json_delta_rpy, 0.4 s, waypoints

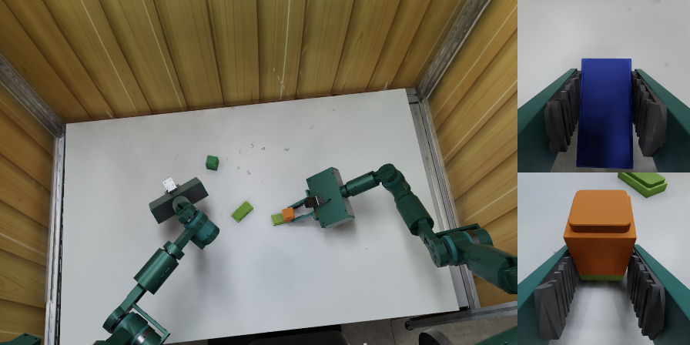R 408 -91 24, -13 82 -56, 99 15 -1, 32. L 506 255 51, 48 23 -84, 43 -90 0, 32. Camera 47 33 1385, 35 -2 -94, -11 -99 -2

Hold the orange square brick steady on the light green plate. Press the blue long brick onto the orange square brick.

{"right": {"rotation": {"roll": 0.0, "pitch": -0.2, "yaw": 0.0}, "grip": 0.00}, "left": {"position": {"x": -4.3, "y": -6.5, "z": 8.8}, "rotation": {"roll": 0.1, "pitch": 0.1, "yaw": -17.4}, "grip": 0.00}}
